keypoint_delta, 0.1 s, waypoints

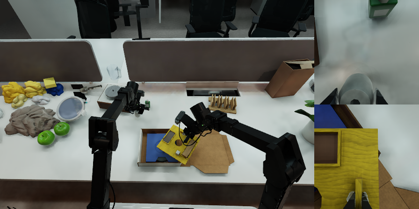R 131 726 439, -38 89 27, 58 0 81, 6. L -131 750 603, 9 94 33, 96 1 -28, 36. Camera 819, -1 75 66, 100 2 0

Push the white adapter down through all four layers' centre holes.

R489496502497499496487499488 L501500502464500507533501487
